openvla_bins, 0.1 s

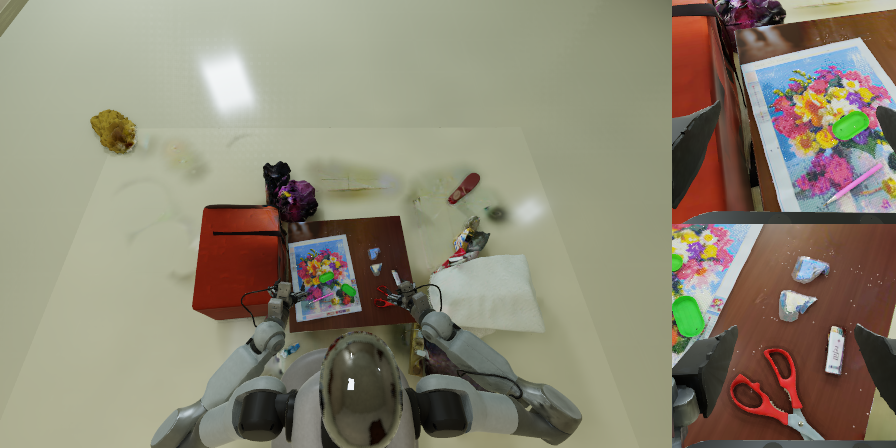R 243 251 1272, -30 -30 90, 89 -43 15, 72. L -177 226 1228, 11 -45 89, 99 13 -6, 92. Camera 1445, 1 -44 -90

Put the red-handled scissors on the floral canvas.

129 135 137 122 127 115 198 128 128 128 128 128 128 255
